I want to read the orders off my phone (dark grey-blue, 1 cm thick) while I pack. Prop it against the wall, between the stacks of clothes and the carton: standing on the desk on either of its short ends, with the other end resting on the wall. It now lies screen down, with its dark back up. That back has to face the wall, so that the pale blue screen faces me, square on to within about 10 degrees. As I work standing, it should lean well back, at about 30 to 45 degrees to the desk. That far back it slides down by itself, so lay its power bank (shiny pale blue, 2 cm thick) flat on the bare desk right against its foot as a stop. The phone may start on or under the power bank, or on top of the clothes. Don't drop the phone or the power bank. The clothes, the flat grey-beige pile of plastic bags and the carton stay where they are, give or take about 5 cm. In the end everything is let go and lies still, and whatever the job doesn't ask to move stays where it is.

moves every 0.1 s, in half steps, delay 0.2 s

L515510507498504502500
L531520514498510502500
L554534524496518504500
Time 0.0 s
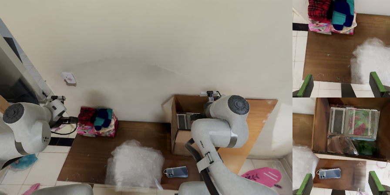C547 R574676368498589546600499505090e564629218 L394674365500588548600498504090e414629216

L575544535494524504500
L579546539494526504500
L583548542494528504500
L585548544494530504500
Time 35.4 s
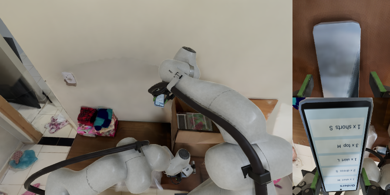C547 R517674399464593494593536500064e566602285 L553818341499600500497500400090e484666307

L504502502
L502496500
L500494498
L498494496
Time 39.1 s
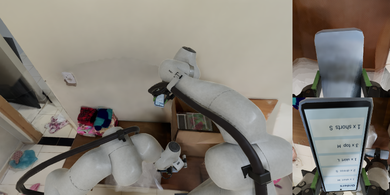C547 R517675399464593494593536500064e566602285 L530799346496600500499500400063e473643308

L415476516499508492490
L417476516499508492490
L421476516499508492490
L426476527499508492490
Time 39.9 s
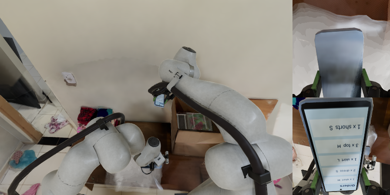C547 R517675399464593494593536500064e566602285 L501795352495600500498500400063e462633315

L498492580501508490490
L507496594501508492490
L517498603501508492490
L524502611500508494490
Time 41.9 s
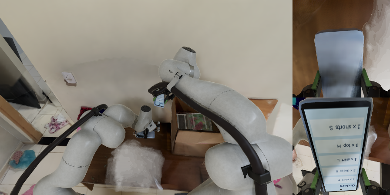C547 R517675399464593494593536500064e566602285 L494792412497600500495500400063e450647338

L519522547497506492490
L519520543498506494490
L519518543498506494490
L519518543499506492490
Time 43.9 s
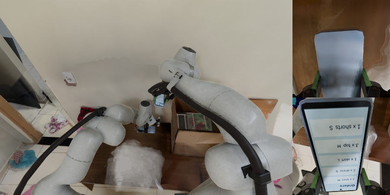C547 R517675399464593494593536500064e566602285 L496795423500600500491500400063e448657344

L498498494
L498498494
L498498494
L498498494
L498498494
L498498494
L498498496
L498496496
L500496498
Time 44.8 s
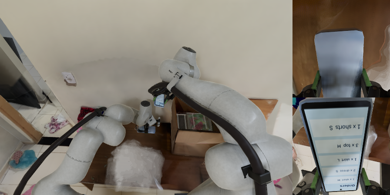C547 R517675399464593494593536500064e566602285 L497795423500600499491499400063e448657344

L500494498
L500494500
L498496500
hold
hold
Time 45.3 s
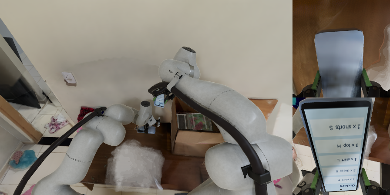C547 R517675399464593494593536500064e566602285 L497794423500600499491499400063e448657344

hold
hold
hold
hold
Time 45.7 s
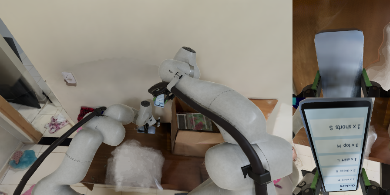C547 R517675399464593494593536500064e566602285 L496794422500600499491499400063e448656344

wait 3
L504528502
L504556502
L506586504
L507602508
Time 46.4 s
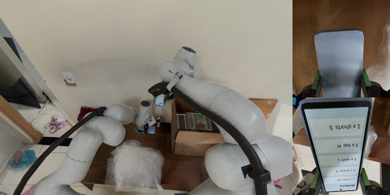C547 R517675399464593494593536500064e566602285 L496795422499600499491499400063e448658344

L511602515
L514578521
L516566525
L516554525
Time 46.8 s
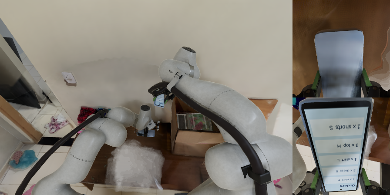C547 R517675399464593494593536500064e566602285 L495807420499600498491498400063e449664346

L514550523
L511548519
L511544517
L511542517
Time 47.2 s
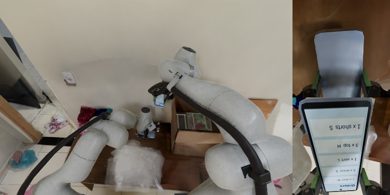C547 R517675399464593494593536500064e566602285 L496812421499600498491498400063e450670347

L509534517
L509534517
L509534517
L507536516
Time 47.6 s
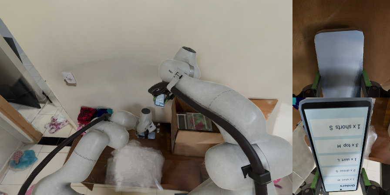C547 R517675399464593494593536500064e566602285 L496815421499600498491498400063e450673347

L507532516
L507528516
L507522516
L507520516
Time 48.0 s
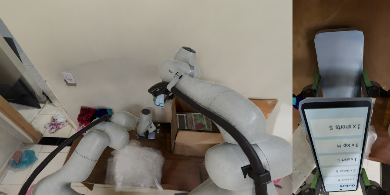C547 R517675399464593494593536500064e566602285 L496817421499600498491498400063e450675347

L507518516
L507518514
L507518512
L505514510
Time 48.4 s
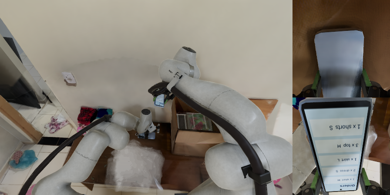C547 R517675399464593494593536500064e566602285 L497818422500600499491499400063e450676348

L502508506
L500508502
L498508498
L498508496
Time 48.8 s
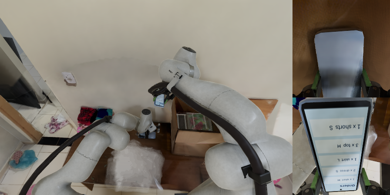C547 R517675399464593494593536500064e566602285 L497819424500600500491500400063e450678348

L498508496
L498508496
L498508496
L498508496
L498508496
L498508496
L498508496500498502527
L498508496500498502527
L498508496500498502527
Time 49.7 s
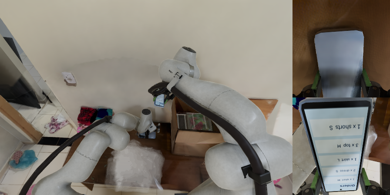C547 R517675399464593494593536500064e566602285 L497819424500600500491500400063e451678348

L498506498500498500520
L500498502500500500507
L500490506
L500488506
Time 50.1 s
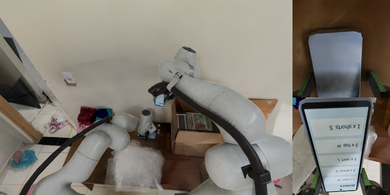C547 R517675399464593494593536500064e566602285 L497821423500600499492499400090e451679348

L498490502
L496492498
L496494496
L496494496
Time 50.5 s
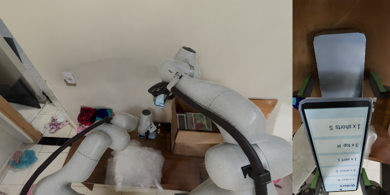C547 R517675399464593494593536500064e566602285 L498821424500600500492500400090e451680348

L496494496
L496476496
L496460494
L489432491
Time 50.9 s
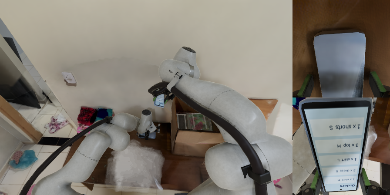C547 R517675399464593494593536500064e566602285 L498820424500600500491500400090e451678348

L483412483498498502500
L480422477
R496514504502500498490 L463424464496496502500
R490528507502502496490 L449430454496496502500
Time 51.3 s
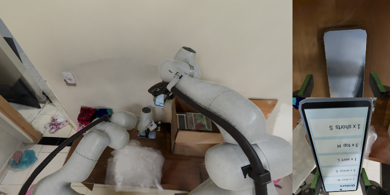C547 R517675399464593494593536500064e566602285 L498811426500600502492502400090e450672347

R490534507 L445442454496496500500
R483554511501502492490 L432448449498494500500
R477568516503502490490 L426454445498494498500
R475578518503502486490 L422460441500492498500
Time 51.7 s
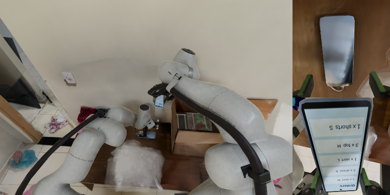C547 R517678399464593495593536500064e566602286 L492802422499600500494500400090e447660346

R473588520503504484490 L419460438500492498500
R475592520503504482490 L419458438500492498500
R477596522503506480490 L419456438500492498500
R479598522502506478490 L419454438502492498500
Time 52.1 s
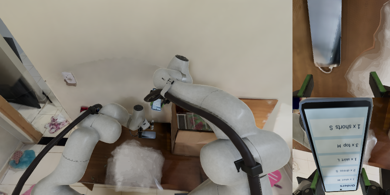C547 R512690402468595496595532500064e563603290 L480798415499600499499499400090e442650344

R479596522504506478490 L420454440502492498500
R478596524504506478490 L420454440502492498500
R478596524505506480490 L420454442502492498500
R478596524505506480490 L420454442502492498500
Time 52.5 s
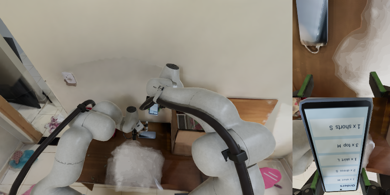C547 R508704404475597498597525499064e558604296 L469793408499600499503499400090e437640341

R478596524505506480490 L422454443502494498500
R477596522505506480490 L422454443502494498500
R477594522505506480490 L422454445502494498500
R475594522505506480490 L420454446504496498500
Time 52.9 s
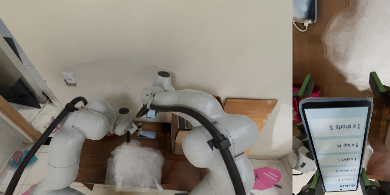C547 R505719407481598500598519497064e552607303 L457788401498600499509499400090e432632336

R476594524505506480490 L420454448504496496500
R474594526505506480490 L420454448504496496500
R472594530505504482490 L420454448
R472594536509504481490 L426454449504498498500
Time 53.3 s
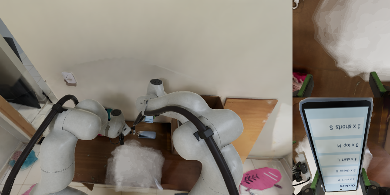C547 R501733409489599502599511494064e546611311 L445783394498600498514499401090e426625331

R475594540511504483490 L430454453504498498500
R475594540511504483490 L435456454504496498500
R481594541515504485490 L445462464
R485594545517502487490 L454468471
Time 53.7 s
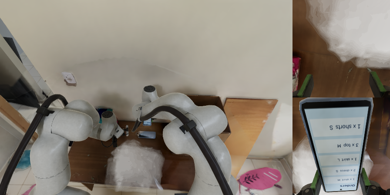C547 R498747412495600505600505493064e539616318 L434778387498600498517498402090e421619326

R489592549521502488490 L462472477504500496500
R496592550523502490490 L477478486
R500590552526502492490 L487484493504502496500
R500592552528500492490 L498488498504504496500
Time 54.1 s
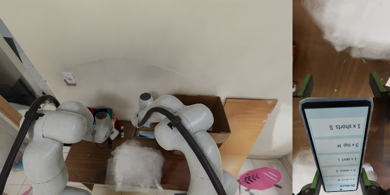C547 R496761417499599514600502492064e532624325 L428775383498600498519498402090e418616322

R500592552528500492490 L502490500504504496500
R498594552528500494490 L502490502504504496500
R496594552528500494490 L502490502504504496500
R494594553528500494490 L502492500
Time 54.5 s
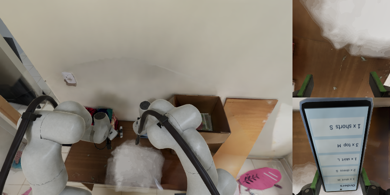C547 R498774423501596527600501492064e525633330 L427775383498600498519499402090e417615321

R494594555528498494490 L502492500
R492594555528498494490 L502496498
R491568541522498496490 L502498500
R491564539520498497490
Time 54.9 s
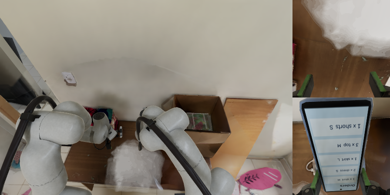C547 R498787430503592539600500492064e517646334 L427773383500600500518500402090e417615320

R491554537518500497490
R493548537518500499490
R492546533516500499490
R492542529514500499490
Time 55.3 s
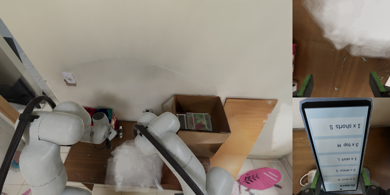C547 R498796434504588546600499493064e511657336 L427773382500600500518500402090e417615320

R493530521510502499490
R493524519510502499490
R493520517508502501490
R495520514508502501490
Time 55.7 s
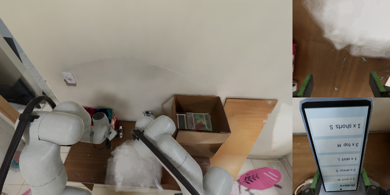C547 R498800437505586550600499493064e508664336 L427773382500600500518500402090e417615320

R495522514508502501490
R497522514508502499490
R497522512510502499490
R495518510508502499490
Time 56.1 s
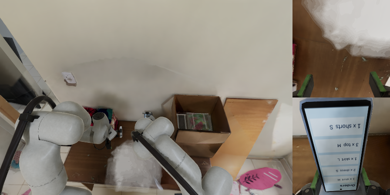C547 R498802439504585552600499493064e507668336 L427773382500600500518500402090e417615320

R494514506506502502490
R494510504
R496506504
R498504504
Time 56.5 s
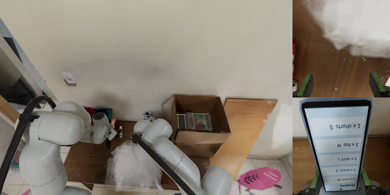C547 R498804440505584554600499493064e506671336 L427773382500600500518500402090e417615320

R498504502
R498504502
R498504500
hold
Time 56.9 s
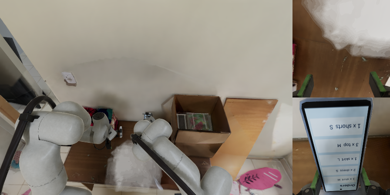C547 R498804440505584555600500492064e506671336 L427773382500600500518500402090e417615320

hold
hold
hold
hold
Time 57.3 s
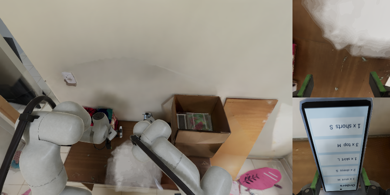C547 R498805440505583555600500492064e505672335 L427773382500600500518500402090e417615320

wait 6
R502510502
R500520504
R501528508
R501536512
R501538510496500500490
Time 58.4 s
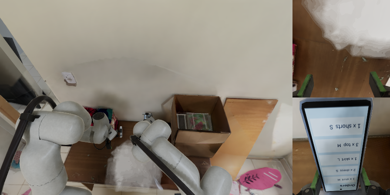C547 R498806440505583555600499492064e505673335 L428774383500600500518500402090e417615320

R501536508494500500490
R500528506494500500490
R498524500488500501490
R498524494482500501490
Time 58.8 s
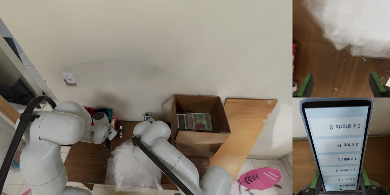C547 R498809441505583555600499492064e506676336 L428774383500600500518500402090e417615320

R495522492478500502490
R495516492476496502490
R495508492476494502490
R495500490476494500490
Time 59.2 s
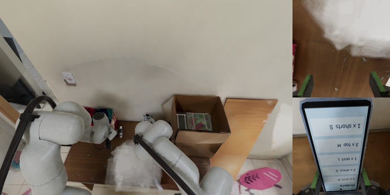C547 R498814440505587550599500490063e508677339 L428774383500600500518500402090e417615320

R495498488478494500490
R495498488480492499490
R493496488484492499490
R495496490488492499490
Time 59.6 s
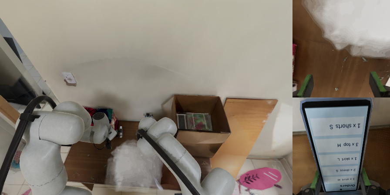C547 R498815440504590543599500489064e512675342 L428774383500600500518500402090e417615320

R495496490490492499490
R495494490492492499490
R495494490492492497490
R495494492492494499490
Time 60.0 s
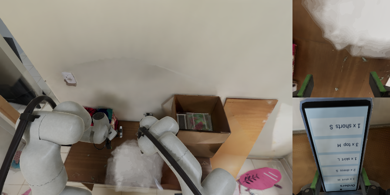C547 R498815440504591542599500490064e514674344 L428774383500600500518500402090e417615320

R498494494494496498490
R498494498
hold
hold
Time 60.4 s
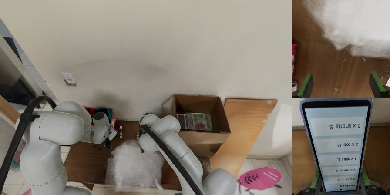C547 R498814439503592538600499493064e516673345 L428774383500600500518500402090e417615320

hold
hold
R502502498502500500527
R502502498502500500527
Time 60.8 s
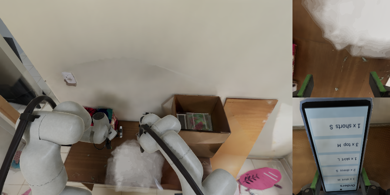C547 R497814439503592538600499493064e516672345 L428774383500600500518500402090e417615320

R502502498502500500527
R502502498502500500519
R502502498502500500506
hold
